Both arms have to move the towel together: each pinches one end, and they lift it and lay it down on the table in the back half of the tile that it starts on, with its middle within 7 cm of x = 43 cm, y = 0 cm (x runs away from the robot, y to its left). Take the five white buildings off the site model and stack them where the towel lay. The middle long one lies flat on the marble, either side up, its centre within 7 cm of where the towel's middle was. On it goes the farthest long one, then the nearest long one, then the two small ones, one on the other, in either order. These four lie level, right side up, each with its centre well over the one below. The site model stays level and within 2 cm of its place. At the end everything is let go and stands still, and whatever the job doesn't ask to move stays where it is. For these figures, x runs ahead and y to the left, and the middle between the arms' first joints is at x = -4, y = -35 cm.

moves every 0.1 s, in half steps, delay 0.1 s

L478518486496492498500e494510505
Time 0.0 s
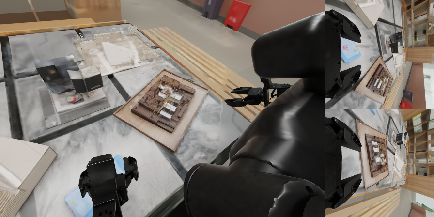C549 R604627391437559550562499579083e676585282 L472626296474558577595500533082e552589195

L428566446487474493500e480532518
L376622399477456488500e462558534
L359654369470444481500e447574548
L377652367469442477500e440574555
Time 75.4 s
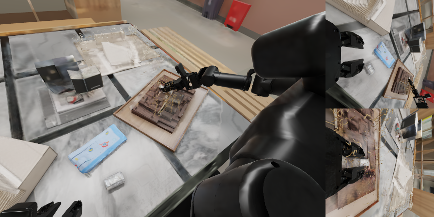C549 R524670446432563537548500588029e633592380 L442647267495574567600501507040e508558183

R496440500
R494408503
R494388503
R494422505
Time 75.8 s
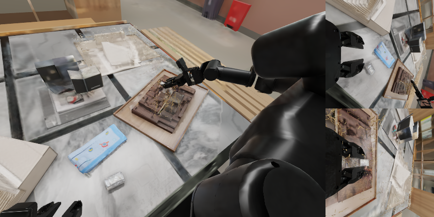C549 R524658445432564536548500588029e636588382 L442647267495574567600501507040e508558183

R494466505
hold
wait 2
R484508480500496500490e494504499
R437526420496484500490e470514497
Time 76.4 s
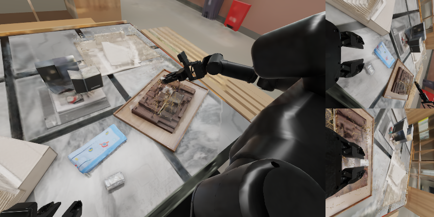C549 R523651446431563537547500588029e636586383 L442647267495574567600501507040e508558183

R373544335494468501490e437528493
R330550253492454503490e408534486
R391530331496468502490e440522488
R395524298498462502490e430520484
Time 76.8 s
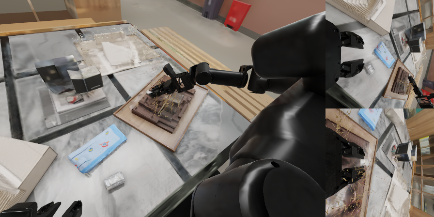C549 R500659412425563518527505596029e625591381 L442647267495574567600501507040e508558183

R375522218500448504490e400522473
R401514257496456504490e421518476
R438510263500456502490e425510474
R443502219507446505490e404504464
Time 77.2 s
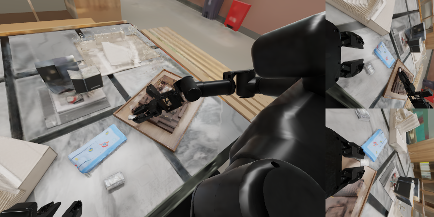C549 R480663367422562495498506600029e609595377 L442647267495574567600501507040e508558183

R460496261501456506490e426506468
R494502301502462504490e440500470
R504500296509458505490e432496465
R515490267505452506490e429498457
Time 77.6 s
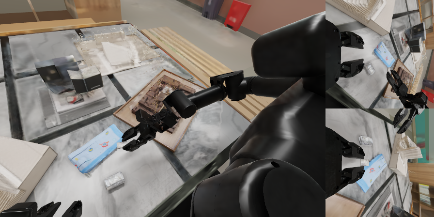C549 R474663319425560473468503595029e596595371 L442647267495574567600501507040e508558183

R520500371504472504490e461496476
R507502457502490502490e485496492
R499500494
R496496500
